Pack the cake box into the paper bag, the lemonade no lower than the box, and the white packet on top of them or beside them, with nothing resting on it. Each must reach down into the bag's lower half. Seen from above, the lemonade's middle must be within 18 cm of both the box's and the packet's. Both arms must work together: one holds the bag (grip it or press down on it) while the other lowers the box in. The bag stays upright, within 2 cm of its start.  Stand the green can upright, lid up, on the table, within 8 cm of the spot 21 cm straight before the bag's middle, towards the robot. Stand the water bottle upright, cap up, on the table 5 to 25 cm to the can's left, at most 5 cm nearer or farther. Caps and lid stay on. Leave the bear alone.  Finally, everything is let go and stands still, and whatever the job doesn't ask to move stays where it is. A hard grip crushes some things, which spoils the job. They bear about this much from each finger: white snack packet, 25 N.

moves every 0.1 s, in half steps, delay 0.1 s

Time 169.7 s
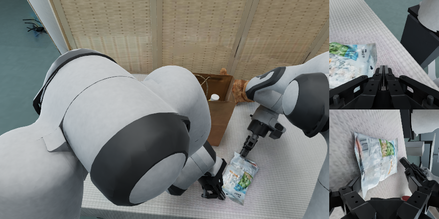C550 R583686340451555432467416456085e585563307 L559694304558571460445499417002e485548288

R477472458508502497500 L504500504
R477468456506502498500
R477468456506500496500
R479476463506500496500
R482480467506500496500
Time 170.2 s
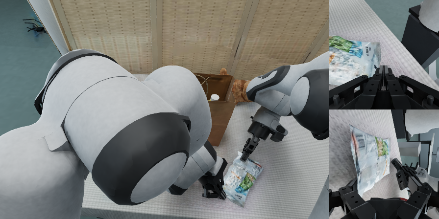C550 R580680334450555432468416456085e584557302 L560694305558571460445499417002e485548288

R486482469506502496500
R488484471506502496500
R490486475506502496500
R490486475506502496500
R490486477504502494500
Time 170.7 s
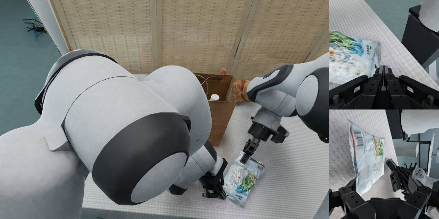C550 R578678331450555433468416455085e583553299 L560694305558571460444499417002e485548288

R488484475504500494500
R490486477504500494500
R493490480504500494500
R495494482504502494500
R497496484504502494460
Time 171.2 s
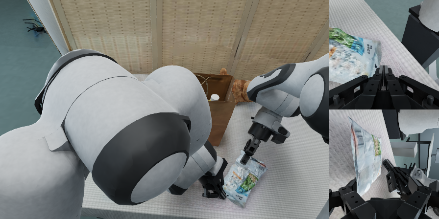C550 R577676329450555433469416455085e582551297 L560694305558571460444499417002e485548288

R497498486504502494460
R497500486504502494460
R497498488504502494460
R497496492502500496472
R498496496500500496480
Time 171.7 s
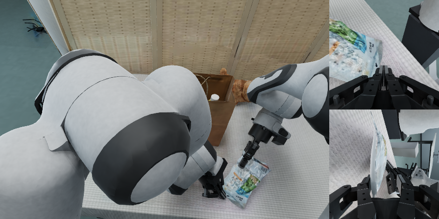C550 R577676328451557434467418454039e582550295 L560694305559571460444499417002e485548288

R500498500500500498492
hold
R504504502
R504504502
R504504502
R502504502
R502504502
R502504502
R502504502
R502504502
R502504502
R502504502
hold
